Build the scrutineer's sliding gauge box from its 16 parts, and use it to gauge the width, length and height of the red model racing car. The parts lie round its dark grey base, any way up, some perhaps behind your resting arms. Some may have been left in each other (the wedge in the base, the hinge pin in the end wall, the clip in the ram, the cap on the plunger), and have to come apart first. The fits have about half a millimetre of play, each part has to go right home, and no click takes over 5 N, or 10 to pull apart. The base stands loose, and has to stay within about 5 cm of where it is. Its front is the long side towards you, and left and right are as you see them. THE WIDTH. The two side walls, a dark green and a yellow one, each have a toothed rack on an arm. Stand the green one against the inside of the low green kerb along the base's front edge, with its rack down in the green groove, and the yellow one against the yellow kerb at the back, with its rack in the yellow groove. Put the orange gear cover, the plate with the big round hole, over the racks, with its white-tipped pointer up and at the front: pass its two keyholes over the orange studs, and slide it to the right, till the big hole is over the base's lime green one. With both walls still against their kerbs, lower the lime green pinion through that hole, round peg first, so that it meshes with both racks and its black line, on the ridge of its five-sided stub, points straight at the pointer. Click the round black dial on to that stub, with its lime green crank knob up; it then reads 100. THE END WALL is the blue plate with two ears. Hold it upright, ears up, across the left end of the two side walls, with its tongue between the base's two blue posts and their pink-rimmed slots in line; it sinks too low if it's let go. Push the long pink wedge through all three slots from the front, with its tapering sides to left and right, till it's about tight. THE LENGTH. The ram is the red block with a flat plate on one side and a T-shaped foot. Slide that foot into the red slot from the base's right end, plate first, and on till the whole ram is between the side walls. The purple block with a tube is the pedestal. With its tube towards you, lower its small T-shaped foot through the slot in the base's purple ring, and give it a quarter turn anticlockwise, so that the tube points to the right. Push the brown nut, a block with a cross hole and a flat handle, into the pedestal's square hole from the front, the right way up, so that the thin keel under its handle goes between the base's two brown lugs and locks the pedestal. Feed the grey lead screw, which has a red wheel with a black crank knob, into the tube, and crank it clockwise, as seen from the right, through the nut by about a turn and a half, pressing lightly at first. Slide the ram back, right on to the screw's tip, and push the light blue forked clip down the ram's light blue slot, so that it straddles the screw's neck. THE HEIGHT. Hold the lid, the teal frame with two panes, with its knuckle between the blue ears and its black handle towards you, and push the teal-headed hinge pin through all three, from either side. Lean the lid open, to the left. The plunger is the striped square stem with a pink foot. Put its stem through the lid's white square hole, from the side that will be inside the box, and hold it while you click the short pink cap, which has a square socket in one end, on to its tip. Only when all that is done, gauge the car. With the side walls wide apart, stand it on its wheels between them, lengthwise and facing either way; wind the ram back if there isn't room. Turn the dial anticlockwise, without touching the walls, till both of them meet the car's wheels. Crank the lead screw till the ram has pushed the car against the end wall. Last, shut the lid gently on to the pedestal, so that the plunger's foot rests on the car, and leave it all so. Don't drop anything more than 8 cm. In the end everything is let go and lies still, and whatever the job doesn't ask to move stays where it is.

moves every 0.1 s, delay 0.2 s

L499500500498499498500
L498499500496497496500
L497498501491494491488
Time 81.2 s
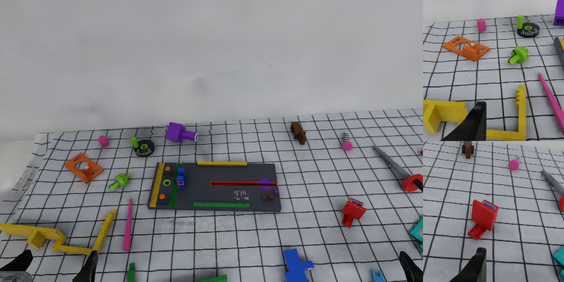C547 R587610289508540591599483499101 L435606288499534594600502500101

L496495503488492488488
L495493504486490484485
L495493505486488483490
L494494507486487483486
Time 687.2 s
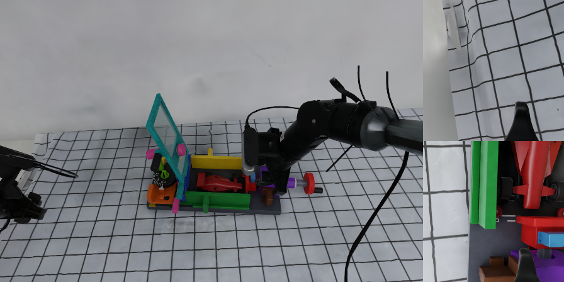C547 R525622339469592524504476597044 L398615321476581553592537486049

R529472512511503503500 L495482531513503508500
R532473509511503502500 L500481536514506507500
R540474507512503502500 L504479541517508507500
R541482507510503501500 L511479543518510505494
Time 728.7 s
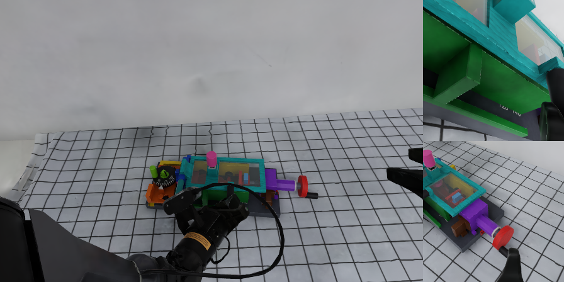C547 R573587316450552570581500558059 L505621322543535583569428495015

L497500502
L497500502
L497500502
L497500502
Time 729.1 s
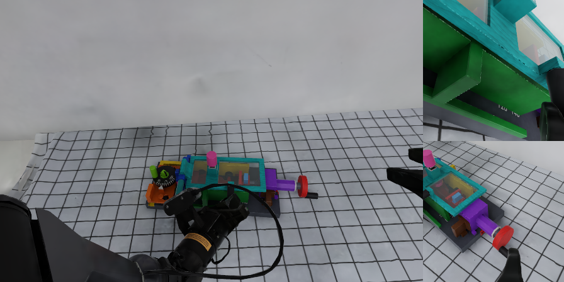C547 R573587316450552570581500558059 L505621322543535583568427495015

L497500502
L497500502
L497500502
L497500502
L497500502
L497500502
L497500502
L497500502
L497500502
L497500502
L497500502
L497500502
L497500502
L497500502
L497500502501500501518
L497500502501500500518
L497500502501500500514
L501495500
L501495499
L501495499
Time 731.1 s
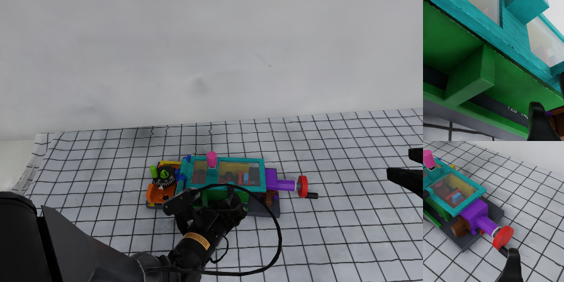C547 R573587316450552570581500558059 L504623323542536583569428496031

L501495499
L499494496
L496493492
L491488483
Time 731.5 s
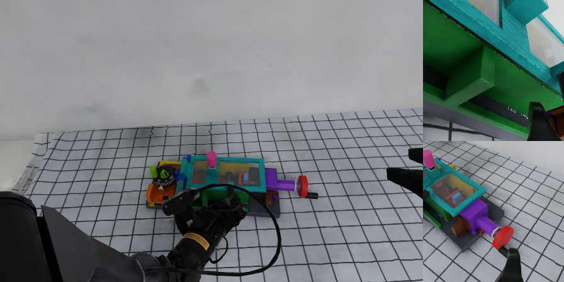C547 R573587316450552570581500558059 L504623322542535583569428495031

L488482475
L485470469
L483461467
L482456465499499501500
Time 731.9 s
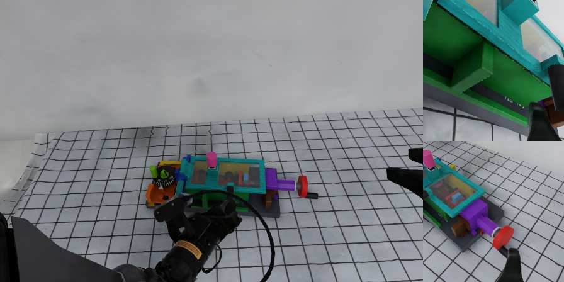C547 R573587316450552570581500558059 L500617316543534584568427494031

L481456464
L485466470498500502500
L488476476497500502500
L494489485498501502500
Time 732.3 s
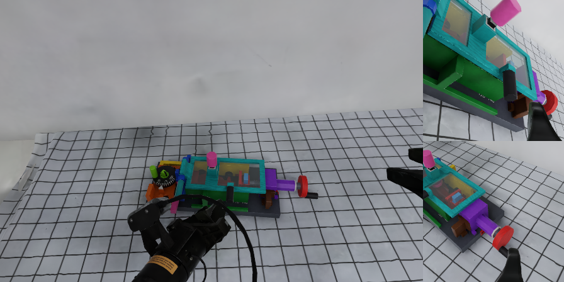C547 R573587316450552570581500558059 L494600305542532585568427494031

L499496491
L502500495
L503500496
L503500496
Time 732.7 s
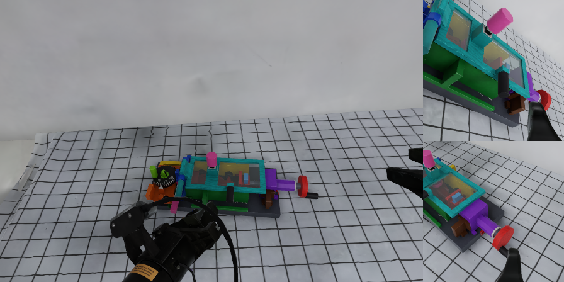C547 R573587316450552570581500558059 L492598303541533585569428495031

L503500496
L503500497
L502500498
hold
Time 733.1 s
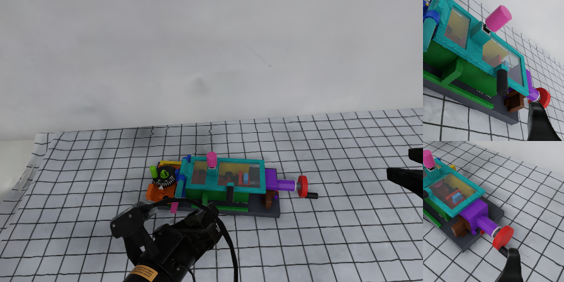C547 R573587316450552570581500558059 L493598302542534584569428495031

hold
hold
hold
hold
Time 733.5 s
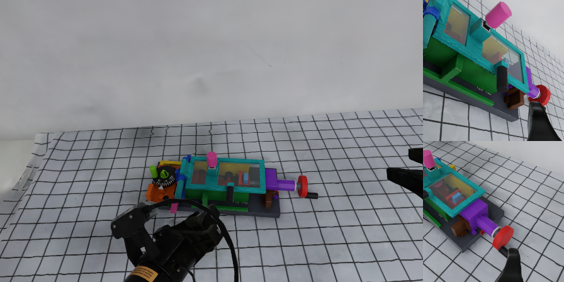C547 R573587316450552570581500558059 L493599302542534584569428495031

hold
hold
hold
hold
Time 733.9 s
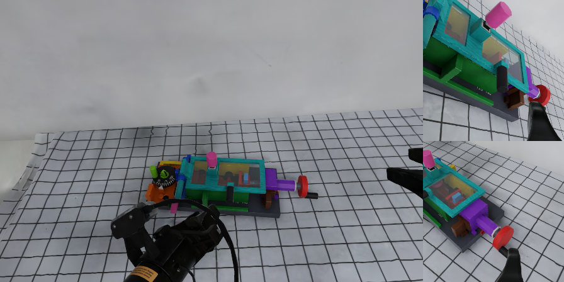C547 R573587316450552570581500558059 L493599302542534584569428495031

hold
hold
hold
hold
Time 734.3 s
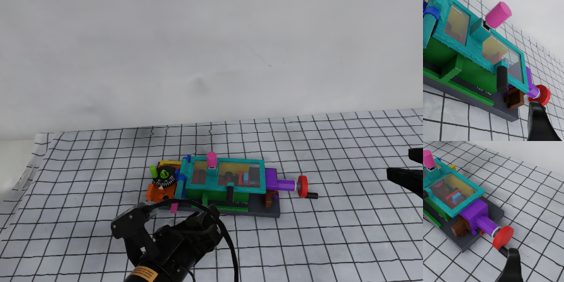C547 R573587316450552570581500558059 L493599302542534584569428495031

hold
hold
hold
hold
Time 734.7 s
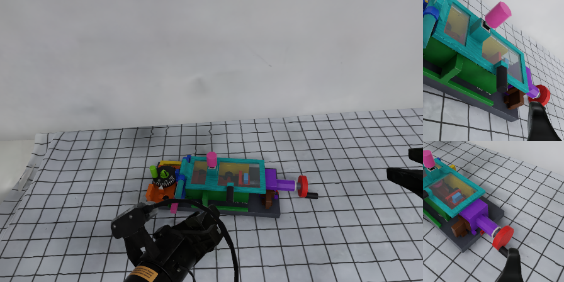C547 R573587316450552570581500558059 L493599302542534584569428495031

done
